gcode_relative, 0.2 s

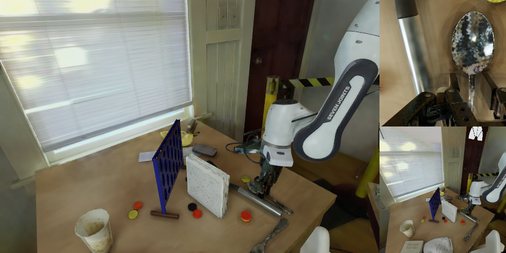R 447 -56 17, 6 13 -99, -43 -89 -14, 29. Camera 425 524 587, 41 -78 -47, -90 -44 -6

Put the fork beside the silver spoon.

G91 G1 X-0.2 Y-0.4 Z1.6 A0.0 B0.0 C0.0 S29.8
